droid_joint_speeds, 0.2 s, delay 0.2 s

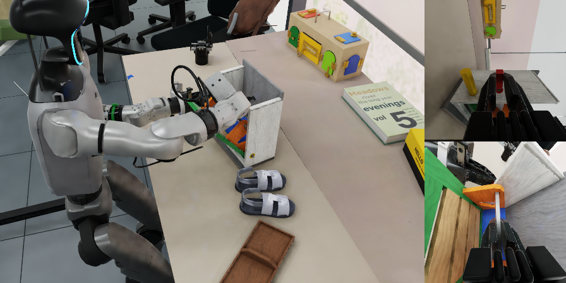R joints -87 -29 74 48 35 -11 56, 375 50 137, 8 77 -64, 87 26 42, 6. L joints -5 8 -16 -14 -91 -29 13, 353 165 100, 98 21 -1, 1 0 100, 12. Camera 159 -756 767, 16 73 -67, 98 -21 0

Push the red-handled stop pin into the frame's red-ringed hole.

[0.00, 0.00, 0.00, 0.00, 0.00, 0.00, 0.00, 1.00, -0.03, -0.03, -0.03, 0.03, 0.04, -0.03, 0.01, 1.00]
